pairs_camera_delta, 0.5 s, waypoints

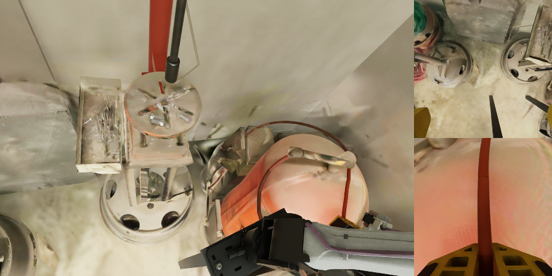R 346 215 686, 3 -50 86, 89 40 20, 9. L -407 2 190, -39 0 92, 87 -31 38, 94. Camera 567, 21 -45 -87

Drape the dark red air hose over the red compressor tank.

R: position x=-2 y=+1 z=+0 rotation rx=-0.3 ry=-0.5 rz=+0.0 grip=-9 | L: position x=+0 y=+0 z=+0
